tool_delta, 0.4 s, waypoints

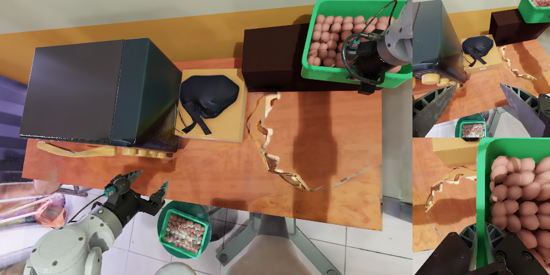R 194 613 231, -22 97 7, 26 -1 97, 4. L -307 517 -30, 15 83 53, 95 2 -30, 83. Camera 855, -29 95 14, 96 30 0

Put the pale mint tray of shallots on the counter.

R505503480495501500496
